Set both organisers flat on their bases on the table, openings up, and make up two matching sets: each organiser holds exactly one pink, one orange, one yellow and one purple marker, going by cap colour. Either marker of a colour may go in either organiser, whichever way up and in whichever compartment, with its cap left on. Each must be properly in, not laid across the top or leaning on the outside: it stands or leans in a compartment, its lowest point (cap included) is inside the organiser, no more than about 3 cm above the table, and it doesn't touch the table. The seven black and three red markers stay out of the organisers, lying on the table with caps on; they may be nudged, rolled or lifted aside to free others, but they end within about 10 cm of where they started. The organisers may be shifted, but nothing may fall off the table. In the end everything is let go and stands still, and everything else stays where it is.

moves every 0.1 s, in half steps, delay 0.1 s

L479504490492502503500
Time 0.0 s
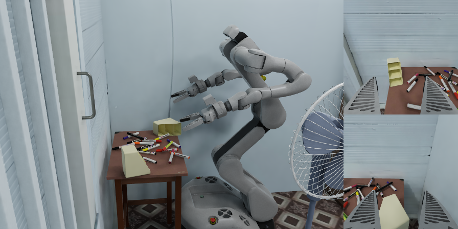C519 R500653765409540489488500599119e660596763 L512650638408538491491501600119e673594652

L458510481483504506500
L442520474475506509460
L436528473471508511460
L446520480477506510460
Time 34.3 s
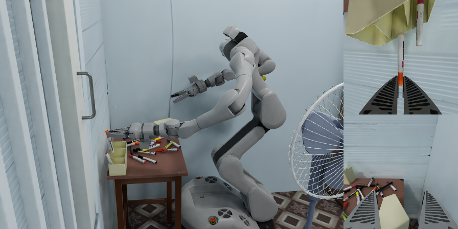C519 R500653765409540489488500599119e660596763 L417657626402513514487507401012e564596591

L511564507
L511556507
L511552509
L511560507
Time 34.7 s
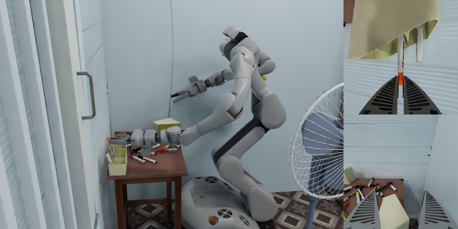C519 R500653765409540489488500599119e660596763 L419668627402512514487507401012e562603595

L513562507
L509546509e502534520
L505524507500500500521e505520511
L508518505500500498521
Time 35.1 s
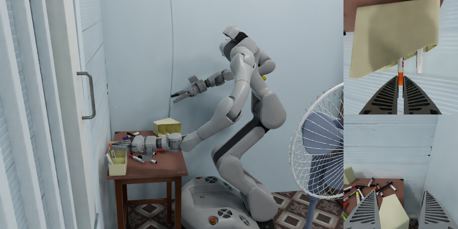C519 R500653765409540489488500599119e660596763 L420675628402512514487507401015e562607598

L522496500500500498514
L539478496
L557478510498506498495
L566482525496510498494
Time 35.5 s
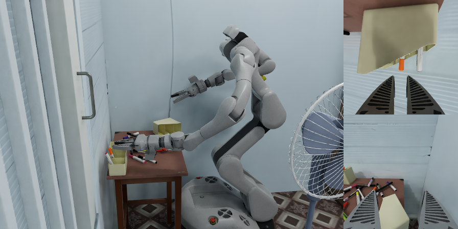C519 R500653765409540489488500599119e660596763 L425673629402512515486507401030e565606596

L550490521498508498500
L543502531498510498500
L543512549498512500500
L548516561498512500500
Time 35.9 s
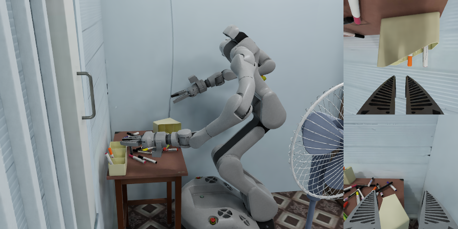C519 R500653765409540489488500599119e660596763 L435671636403513523478505403025e570601592

L532512540498508498500
L532510538498508498500
L541514549496510498500
L550522560498510498500e522510498
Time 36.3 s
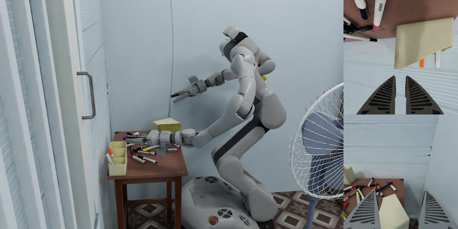C519 R500653765409540489488500599119e660596763 L441672645405513528473504404025e571602591

L532516538498506498500e518510500
L538526540499506494500
L545524551498510496500
L550524560496512496500
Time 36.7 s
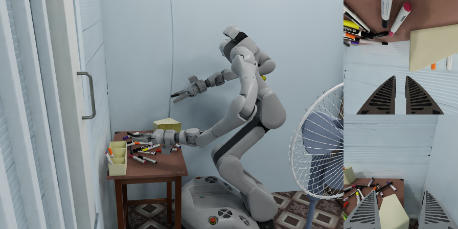C519 R500653765409540489488500599119e660596763 L448674654407514533467503406025e574603591

L534516538498506498500
L534516538498506498500
L543520549498508498500
L550520562498510498500
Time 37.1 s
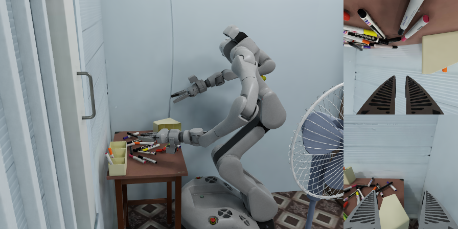C519 R500653765409540489488500599119e660596763 L456677664409515539461502408025e576604591

L534516540498506496500
L534516540498508496500
L543518549498510498500
L552524556496510496500e520516504
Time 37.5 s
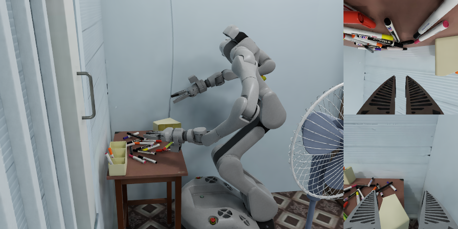C519 R500653765409540489488500599119e660596763 L463679674412516544456501410025e577606592

L536518538498506496500e518512504
L542524541498506496500
L547522551498510496500
L552522560498512496500
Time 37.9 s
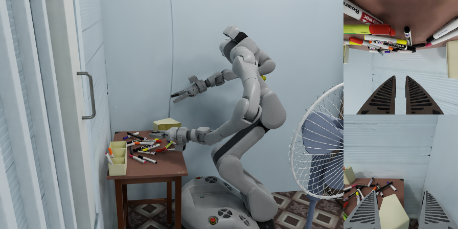C519 R500653765409540489488500599119e660596763 L471681682414517548451501413025e579608593

L536516540498508498500
L536518540498506498500
L545520549496508498500
L554522560496512496500
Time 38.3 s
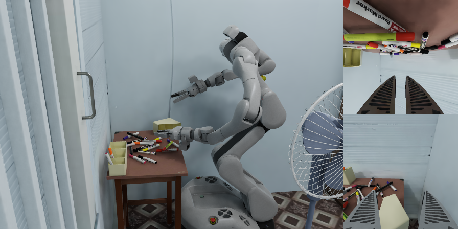C519 R500653765409540489488500599119e660596763 L477683690417518552447500415025e580610593

L536516538498508496500
L536514538498508496500
L545518551498510498500
L554520560498512498500e517520510
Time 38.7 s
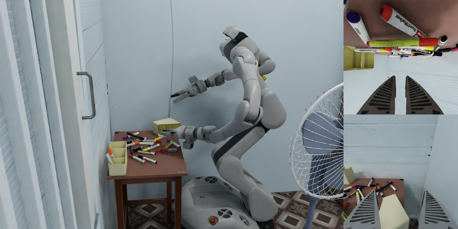C519 R500653765409540489488500599119e660596763 L486685701421520558441499420025e581612595

L536518538498508496500e515514506
L540520538497508494500
L547518549496510496500
L554520558498512498500
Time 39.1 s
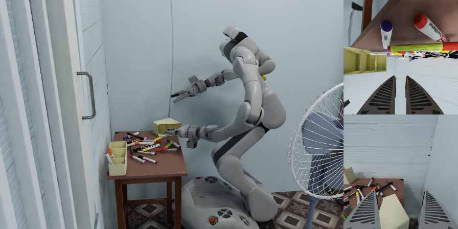C519 R500653765409540489488500599119e660596763 L494687709425522563435499424025e583614596

L536516538498508498500
L536518538496510496500
L547518549496514496500
L552518558498516496500
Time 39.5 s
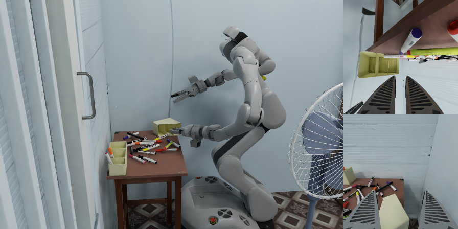C519 R500653765409540489488500599119e660596763 L502690718431524568430499429025e583617598

L532512538498510498500
L532512538496510498500
L543516549496514498500
L546516555496516498500
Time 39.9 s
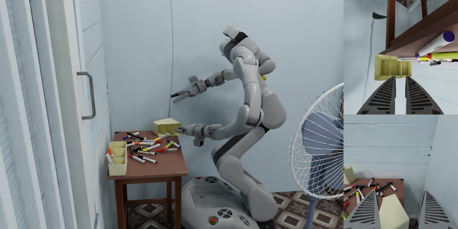C519 R500653765409540489488500599119e660596763 L510692727437525573424500435025e583619599

L530514537498512498500
L523512531498508498500
L519512530498506498500
L519512530498506498500
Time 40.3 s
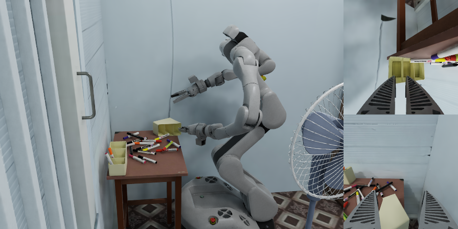C519 R500653765409540489488500599119e660596763 L515694734442526577420500439025e582621601

L515510526
L514512520
L510512515498502498500
L511512511
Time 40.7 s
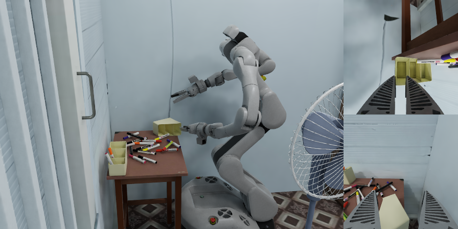C519 R500653765409540489488500599119e660596763 L517695739444527578419500441025e582623603

L511510509
L509510509498502500500
L511510509
L511510509498502498500
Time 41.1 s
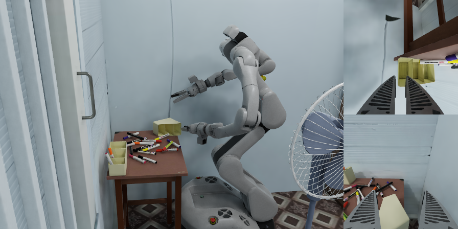C519 R500653765409540489488500599119e660596763 L518695741444527579418500442025e582624604

L508510505
L506508503
L504508500
L504508500
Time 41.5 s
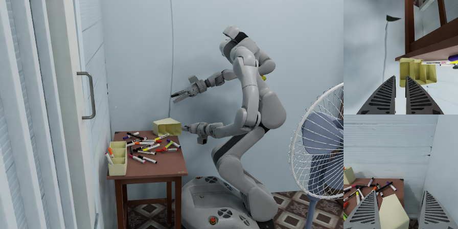C519 R500653765409540489488500599119e660596763 L519695741445527579418500443025e582624605

L504508500
L502506500
hold
hold
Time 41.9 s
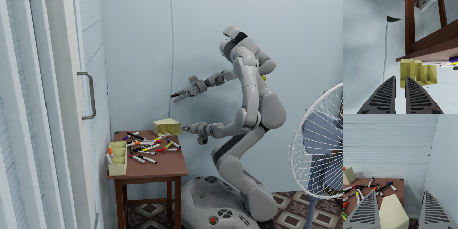C519 R500653765409540489488500599119e660596763 L519696741445528579418501443025e581625605

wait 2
L486508519494500497500
L472514539490502495500
L465506547494500497500
L468504541
L477506528
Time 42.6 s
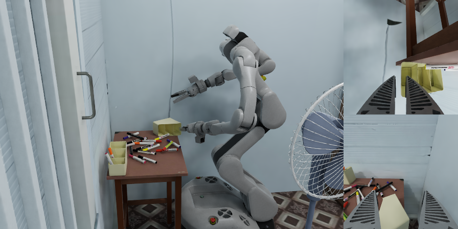C519 R500653765409540489488500599119e660596763 L516700748447533578418500443025e578627609

L480502518
L485500510
L489500505
L494500501500500500474e484496502
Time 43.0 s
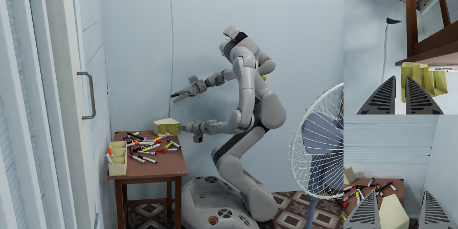C519 R500653765409540489488500599119e660596763 L513701752446533578418500443025e576629612

L494498499500500500474e484494500
L488492499502500502493
L490492497
L487484511
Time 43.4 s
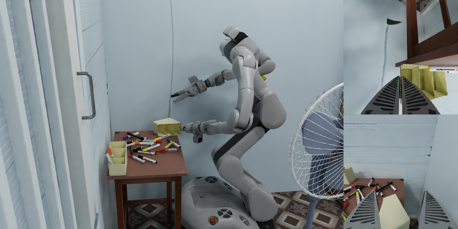C519 R500653765409540489488500599119e660596763 L513701752447533578418501443002e574629613

L481480524
L478458518
L479440504
L469426471496502498498
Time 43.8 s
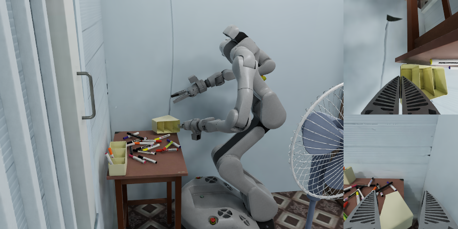C519 R500653765409540489488500599119e660596763 L510696755447532578418501443002e573627612

L460422443491502491498
L452426422486504484498
L455436413484506480498
L461452415484504482498
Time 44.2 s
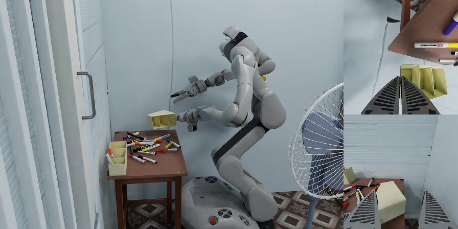C519 R500653765409540489488500599119e660596763 L502680742453544577417508445002e568613600

L468466424484502484498
L471472431484500484498
L479480454489500493498
L483484452489500493498
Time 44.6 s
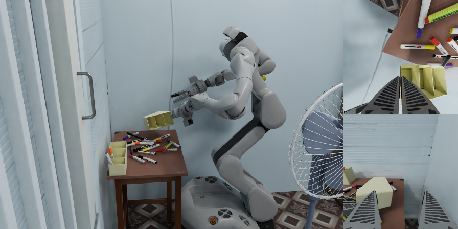C519 R500653765409540489488500599119e660596763 L497674729458555572418511444002e564598592

L486482440488498485498
L476476427484498484498
L481484450489500491498
L483488448487496491498
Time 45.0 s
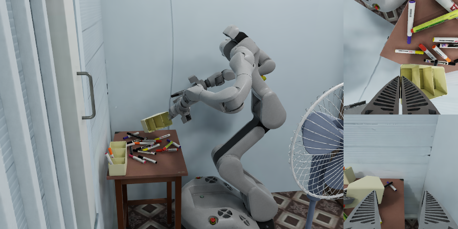C519 R500653765409540489488500599119e660596763 L495671719464565567419515443002e563589589

L489488434484494482498
L484484428482494484498
L484486426480490484498e488474499
L492488423478488480498e481480504
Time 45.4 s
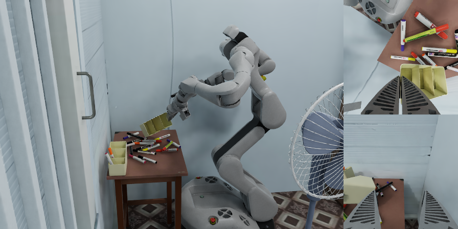C519 R500653765409540489488500599119e660596763 L494669708470574559424519438002e561583589

L500496444484492484498
L498494445482490484498
L503494436478486478498
L503492432476484477498
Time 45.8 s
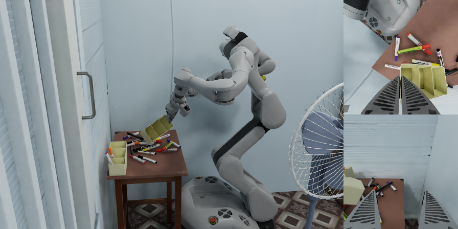C519 R500653765409540489488500599119e660596763 L496669695477586547433521429002e557579590

L501492436476480479498
L500494442478478480498
L498492447478478480498
L497494455480476480498
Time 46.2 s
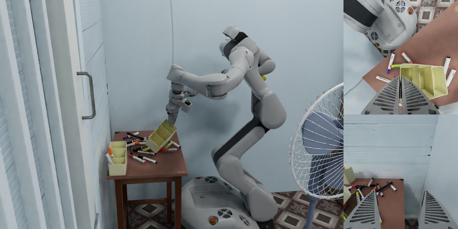C519 R500653765409540489488500599119e660596763 L500670682489595529447519418002e550573593

L494494459482474480498e461448524
L496498461482472480498e463446524
L486492462482472484498
L489498469484472482498
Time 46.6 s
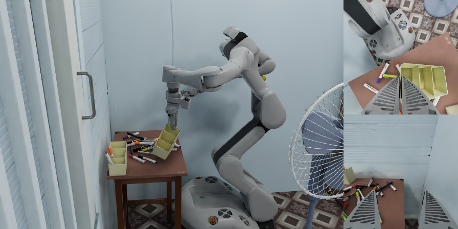C519 R500653765409540489488500599119e660596763 L503671673503599514468514407002e541565598

L497504472484472478498
L497508476484472478498e460462540
L492508477484470480498e459456546
L478500480486470482498
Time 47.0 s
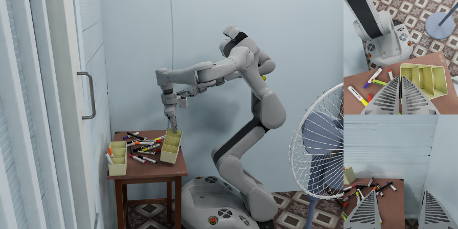C519 R500653765409540489488500599119e660596763 L506674668517598506486509401002e535561604

L480502482488472483498
L485502486491482489498
L489500489495490493498e483472528
L497502490496492496498e488472523
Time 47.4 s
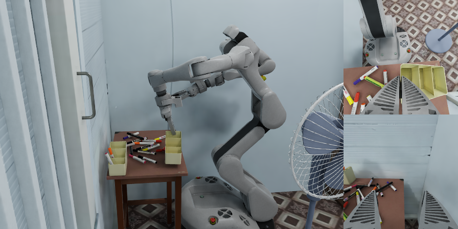C519 R500653765409540489488500599119e660596763 L504675665528596503502503400002e530557611

L495498491498494498498
L497498494498492498498
L499504490496492496498e490480519
L501506488496492496498e487476527
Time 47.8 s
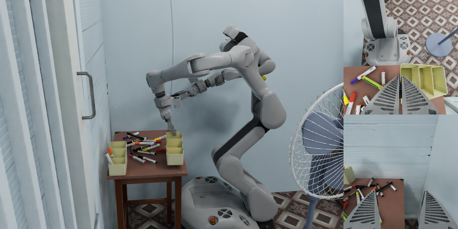C519 R500653765409540489488500599119e660596763 L505676663531595503507501400002e528554614

L491496493
L492494497
L498496500e495492510
L498498500e495494510
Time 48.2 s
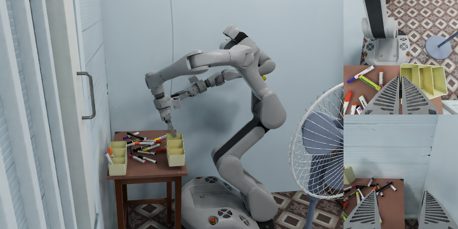C519 R500653765409540489488500599119e660596763 L505677662532595503510500400002e527551616

L496496500
hold
hold
hold
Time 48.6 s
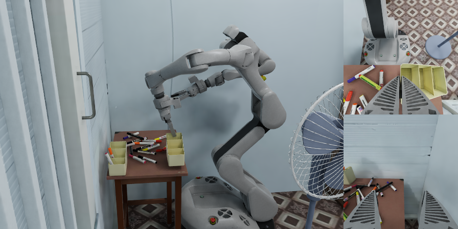C519 R500653765409540489488500599119e660596763 L505677662532595503510500400002e527550617

hold
hold
hold
R503476490 L504514498
R508450481 L506528497498500498498
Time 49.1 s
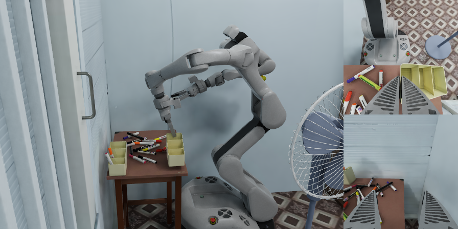C519 R500652765409540489488500599119e660596763 L505677662532595503510500400002e527550617

R485464466500500500460 L507530495e488500523
R462492456500500498460 L502524498e487490527
R447496452500500500460 L492510499
R440502461502500502463 L492506499
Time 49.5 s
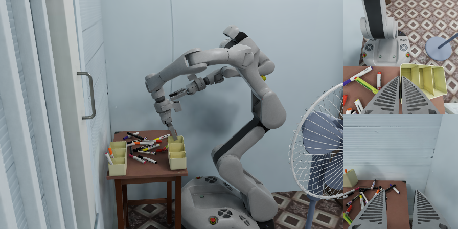C519 R496648757409541489488501599070e658600763 L506682662533594503510500401002e525550620

R433516471502500502471 L498506496
R431526473502498500494 L500508496e494486517
R456512483 L500506496e494482521
R457518489510500497500 L490496499500500502522
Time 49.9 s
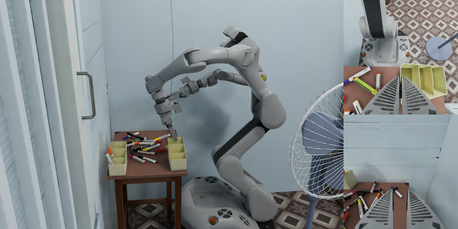C519 R485651751410541489488500599036e647617763 L506683661533594503510499401002e524550622

R449534491519502492500 L494496501500500502522
R435538489523500490500 L498500500500500500516
R432536495523500488500 L494488499
R434538499523500488500 L490476499e501476514
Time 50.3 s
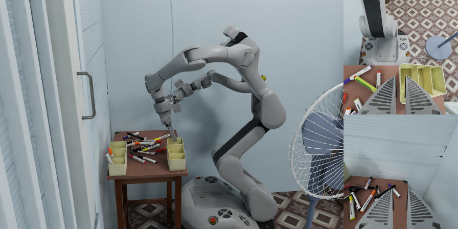C519 R476659750413548495488489599036e632631763 L505682662533594503510499401022e524547624

R436536501523500490500 L488470499e500470516
R439542506521498488500 L482458496500500502511
R441546510522496484500 L481450492500500502511
R443544508522496484500 L479448486500498502507
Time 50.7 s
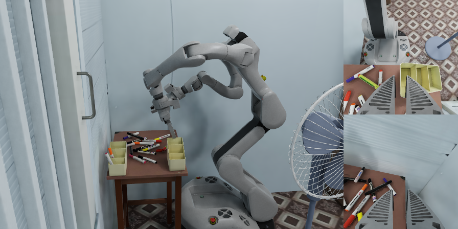C519 R464669750418557502485475596036e611641762 L504676661533594503510500401029e524543625

R443544510518494484500e418512459 L487466474506490501500
R449552507512490481500 L496482463512482501500e522486464
R452564499509488477500e422502456 L500490458514478499500e527492455
R466542496503492486500 L495490473508488501500
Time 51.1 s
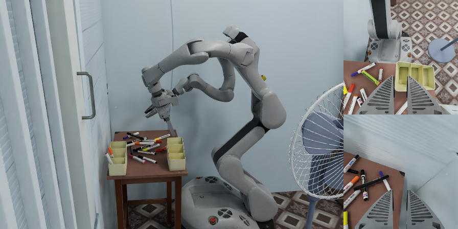C519 R455679753425566505477466591036e595645758 L502670656533594511518505402033e528540620

R466534498495488489500 L498490460510484501500
R466546500492478485500 L504488442514476501500
R469532507495482489500 L502490446510478501500
R477518506492484495500e475500505 L502488448512480501500
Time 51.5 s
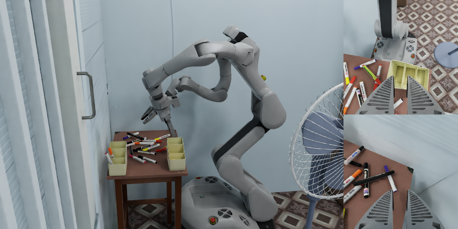C519 R449689752432573495464472589036e585645760 L503668648530593522530512406033e534541611

R484520496485482494500e484500498 L502486440514478501500
R491524493485482494500 L505488436512478501500
R493516493486484497500 L504488446510484505500e545514453
R492508497490486499500 L503488456508488505500e543512458
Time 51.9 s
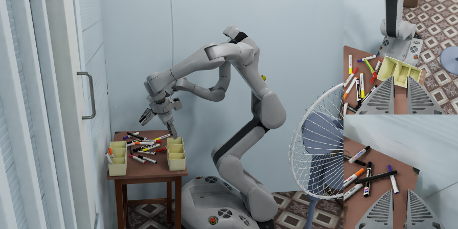C519 R447693752436575481453482586036e581645763 L503666638526591533542520412033e541543602

R494504499492490501500 L506492460504490502500
R496504500492492501500e494500497 L507496469504492502500
R498506498492492499500e494500497 L505496474504494502500
R500508496494494497500 L500496478502494502500
